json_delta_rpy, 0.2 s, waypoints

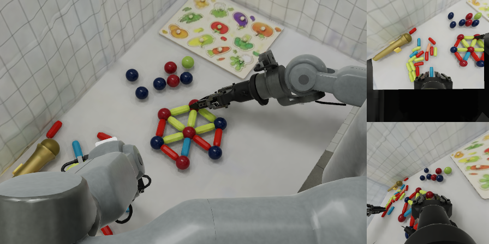R 454 -105 24, 72 38 -58, 3 -85 -53, 35. L 433 211 51, 23 -15 -96, -55 -84 0, 26. Camera 80 458 1041, 31 -42 -85, -80 -59 0

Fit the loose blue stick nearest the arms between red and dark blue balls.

{"right": {"position": {"x": 0.0, "y": -0.1, "z": 0.0}, "grip": 0.00}, "left": {"position": {"x": -0.3, "y": -0.1, "z": -18.0}, "rotation": {"roll": 0.1, "pitch": 0.2, "yaw": 0.6}}}
